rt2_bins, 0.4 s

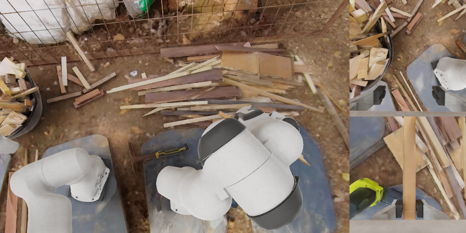R 258 -557 155, 6 -6 -100, 92 -39 8, 21. L 92 498 321, 0 -1 -100, -31 -95 1, 77. Camera 80 -170 1098, 22 3 -97, 12 -99 0

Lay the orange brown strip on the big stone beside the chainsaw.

0 106 99 126 132 129 99 255 157 105 134 128 128 112 0
